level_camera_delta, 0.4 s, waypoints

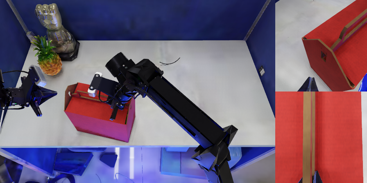R -87 638 343, -46 88 12, 23 -1 97, 5. L -290 615 368, 69 57 44, 54 -1 -84, 0. Camera 846, 0 85 52, 100 0 0

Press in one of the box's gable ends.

R500500500500500500495 L531500493501498501500
